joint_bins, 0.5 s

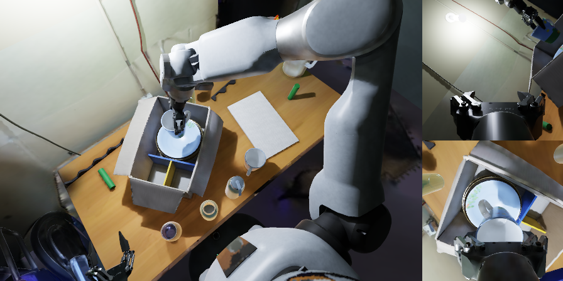R joints -111 -73 57 94 -77 32 32, 518 -118 253, 10 22 -97, -90 44 0, 89. L joints -38 60 130 -137 32 -18 -24, 323 245 296, 95 -29 10, -8 -55 -83, 89. Camera 147 11 963, 30 -25 -92, -63 -77 0

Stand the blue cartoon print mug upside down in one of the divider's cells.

140 133 118 121 141 126 161 118 134 110 105 131 135 122 134 224
